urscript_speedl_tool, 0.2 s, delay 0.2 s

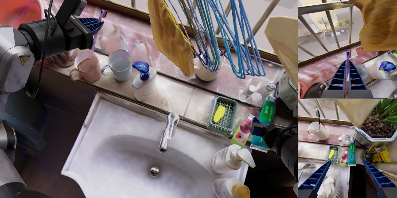R 342 659 158, 15 81 57, 97 -1 -24, 102. L -146 614 450, 59 52 62, 72 2 -70, 7. Camera 859, 0 94 33, 100 0 0

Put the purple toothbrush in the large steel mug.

speedl(in_tool([0.000, 0.000, 0.000, 0.00, 0.00, 0.00]), a=5) # right
rq_move(0) # right
speedl(in_tool([-0.040, -0.132, -0.119, -0.11, 0.22, 0.13]), a=5) # left
rq_move(255) # left
